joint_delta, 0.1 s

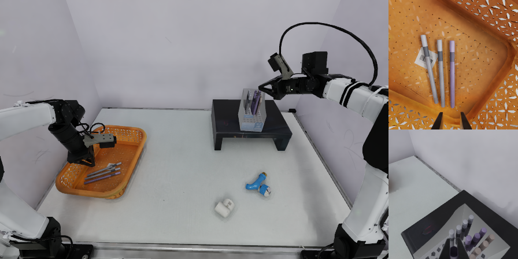R joints 6 108 97 -19 -40 -21, 515 -243 293, 60 70 -39, 76 -65 0, 7. L joints 2 89 64 -62 10 69, 277 385 107, 6 -16 -98, -92 -40 1, 18. Camera -169 10 668, 75 1 -66, 2 -100 1

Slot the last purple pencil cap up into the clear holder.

R499517503499499501493 L493526406620499488498
